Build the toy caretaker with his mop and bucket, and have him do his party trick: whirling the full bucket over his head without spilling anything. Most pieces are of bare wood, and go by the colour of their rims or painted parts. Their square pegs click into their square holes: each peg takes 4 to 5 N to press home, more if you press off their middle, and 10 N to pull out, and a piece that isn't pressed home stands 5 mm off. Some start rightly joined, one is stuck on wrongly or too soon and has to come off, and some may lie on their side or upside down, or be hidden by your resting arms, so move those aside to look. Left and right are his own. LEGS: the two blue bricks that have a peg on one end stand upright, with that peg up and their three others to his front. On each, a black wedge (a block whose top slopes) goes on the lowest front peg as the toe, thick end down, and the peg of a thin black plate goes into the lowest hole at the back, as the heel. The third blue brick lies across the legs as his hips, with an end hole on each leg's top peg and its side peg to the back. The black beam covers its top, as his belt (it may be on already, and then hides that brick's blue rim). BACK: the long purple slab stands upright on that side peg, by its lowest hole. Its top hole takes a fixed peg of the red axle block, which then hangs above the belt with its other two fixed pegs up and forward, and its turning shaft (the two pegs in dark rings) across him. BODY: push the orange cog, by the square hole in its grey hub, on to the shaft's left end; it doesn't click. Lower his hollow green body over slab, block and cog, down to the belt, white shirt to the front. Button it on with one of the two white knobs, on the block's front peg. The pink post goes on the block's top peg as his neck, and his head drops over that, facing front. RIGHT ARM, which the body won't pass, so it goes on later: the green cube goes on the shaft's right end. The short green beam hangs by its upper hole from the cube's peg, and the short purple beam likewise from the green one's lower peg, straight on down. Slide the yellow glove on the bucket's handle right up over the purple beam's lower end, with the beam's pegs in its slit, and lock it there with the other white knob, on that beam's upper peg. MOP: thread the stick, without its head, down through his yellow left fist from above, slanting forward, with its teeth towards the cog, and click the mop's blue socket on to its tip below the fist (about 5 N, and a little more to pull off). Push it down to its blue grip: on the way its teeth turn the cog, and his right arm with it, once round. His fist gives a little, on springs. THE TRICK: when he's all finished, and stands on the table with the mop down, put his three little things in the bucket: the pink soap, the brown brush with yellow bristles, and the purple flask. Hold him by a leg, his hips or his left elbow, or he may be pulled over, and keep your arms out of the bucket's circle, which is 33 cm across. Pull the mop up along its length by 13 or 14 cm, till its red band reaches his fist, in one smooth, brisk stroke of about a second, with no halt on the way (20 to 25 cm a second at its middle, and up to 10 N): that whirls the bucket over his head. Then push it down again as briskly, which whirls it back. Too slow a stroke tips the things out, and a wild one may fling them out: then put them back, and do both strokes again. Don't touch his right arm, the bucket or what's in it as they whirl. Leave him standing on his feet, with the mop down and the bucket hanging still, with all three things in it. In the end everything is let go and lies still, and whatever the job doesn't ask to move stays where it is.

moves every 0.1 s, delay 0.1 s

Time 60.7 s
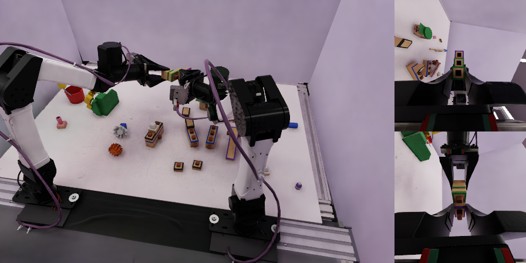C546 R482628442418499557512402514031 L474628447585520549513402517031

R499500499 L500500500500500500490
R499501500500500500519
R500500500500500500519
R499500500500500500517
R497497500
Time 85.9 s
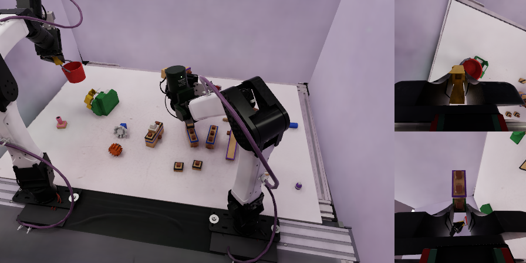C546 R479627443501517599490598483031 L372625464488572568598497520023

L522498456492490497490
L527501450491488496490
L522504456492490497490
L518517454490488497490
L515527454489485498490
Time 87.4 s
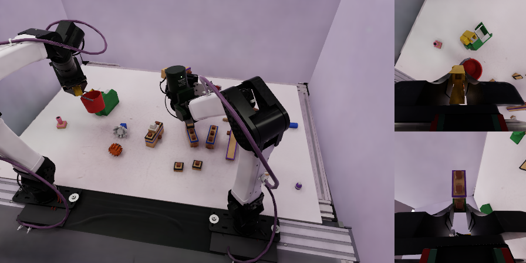C546 R479627443501517599490598483031 L394641431470581551585498552023

L489524461503484508490
L482521462505484509490
L480523458505485510490
L480519462505486510490
L480519472503489509490
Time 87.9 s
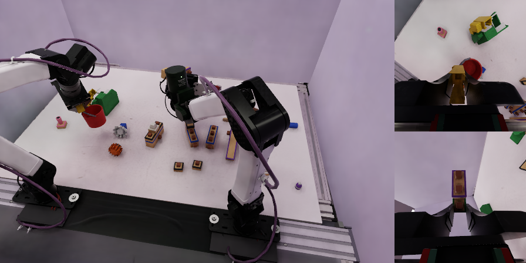C546 R479627443501517599490598483031 L394647420461576553578497562023

L480521479501491508490
L481522483499493508490
L484519487499495507490
L488516490500497506490
L488516490499497506490
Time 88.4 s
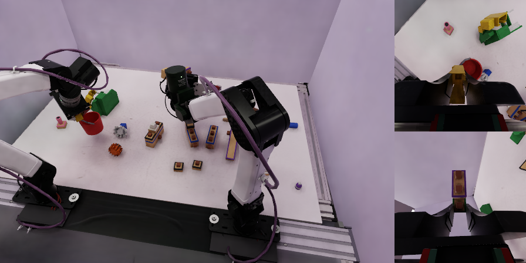C546 R479627443501517599490598483031 L392652417455573551574498567023

L488516489499498506490
L488516489499498506490
L488514489499498506490
L488510490499498505490
L488507490499498505490
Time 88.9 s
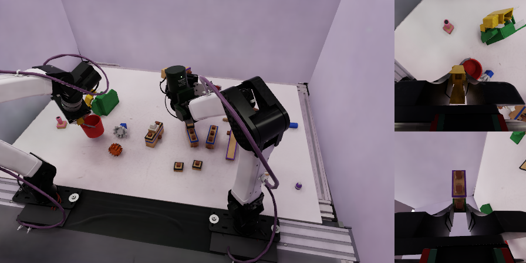C546 R479627443501517599490598483031 L392656416455573551574498567023

L488507490498498506490
L487507489498498506490
L487507489498498506490
L487507489498498506490
L487507489498498506490
L487508489497498506490
L489506490497499505490
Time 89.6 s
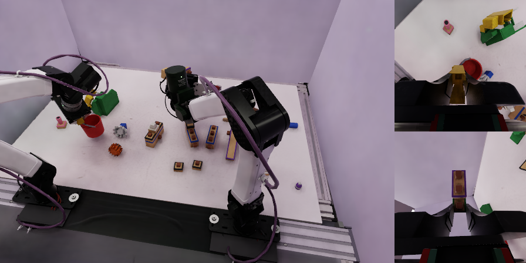C546 R479627443501517599490598483031 L392656416454572552573498568023

L492504492498499504490
L493502493498500503490
L493502493498500503490
L494502493498500503490
L494503493498500503490
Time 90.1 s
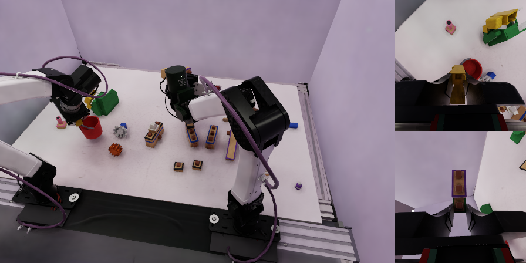C546 R479627443501517599490598483031 L391656415453572551573498569023

L494503493497500503490
L494504493497500503490
L495503494497500503490
L495503494497500503490
L495503494497500503490
L495503494497500503490
L495503494497500503490
L495503494497500503490
L495503494498500503490
L497503495
L498502497
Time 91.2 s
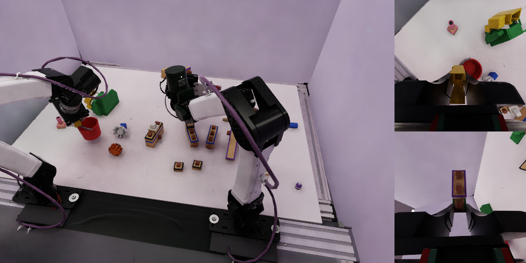C546 R479627443501517599490598483031 L390657414451571550573501569023

hold
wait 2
L500505500
L500509500
L500512500
L503511503
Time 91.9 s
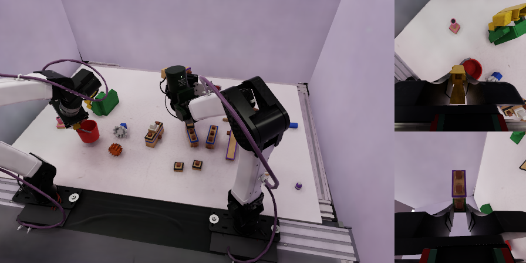C546 R479627443501517599490598483031 L388659413450571549573504568023

L504509506
L505507507
L505507507
L505506507
L505506506
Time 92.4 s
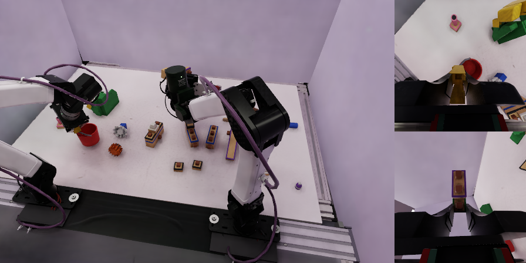C546 R479627443501517599490598483031 L388662412450572549573504568023

L504504506
L504503506
L504501506
L504501505
L503501505
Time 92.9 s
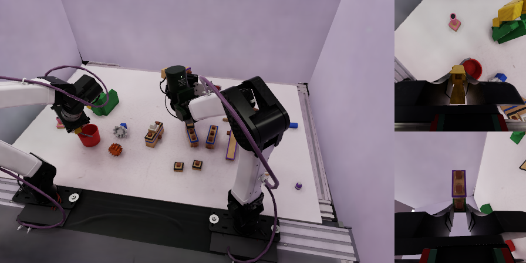C546 R479627443501517599490598483031 L389663413450571549573504568023

L503501505
L503501505
L503501505
L503501505
L503501504
L502501503
hold
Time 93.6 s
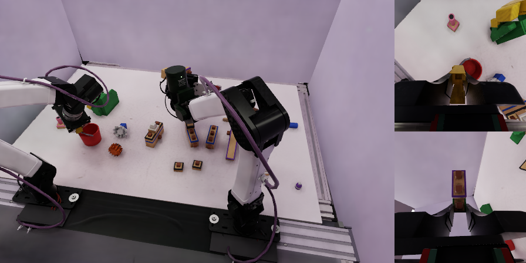C546 R479627443501517599490598483031 L389663414451571550573502569023

hold
hold
L500502500
L500504500
L500503500
L500503499
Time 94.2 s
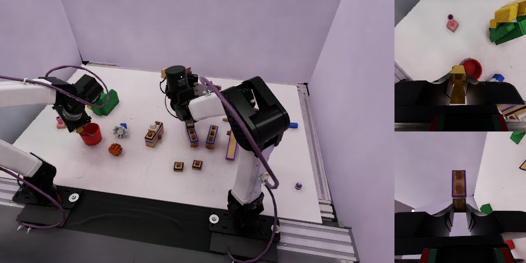C546 R479627443501517599490598483031 L389663414451571551573501569023

L500503498
L500503498
L500503498
L500503498
L500503498
L500503498
L500503498
L501503498
L501503498498500500518
L500503498498500500518
L500503498498500500517
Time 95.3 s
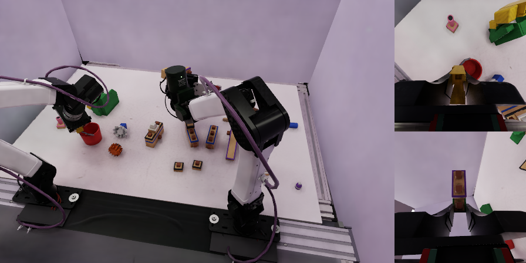C546 R479627443501517599490598483031 L389664414450571550573503569039

hold
L502497500
L502497500
L502497500
L509489494
L515481488
L517466486500497496500
